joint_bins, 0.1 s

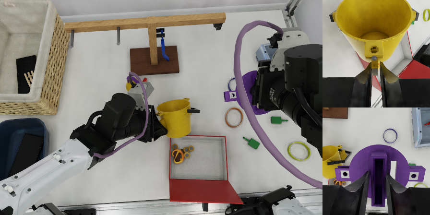R joints 17 67 80 -58 11 9, 279 -247 294, 72 0 -69, 4 -100 4, 23. L joints -42 88 47 2 20 -35, 243 -11 119, 32 -74 -59, -40 -67 62, 8. Camera 68 -4 811, 33 -1 -94, -7 -100 -1

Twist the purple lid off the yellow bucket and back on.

132 133 128 131 124 121 0 130 130 123 141 129 139 0
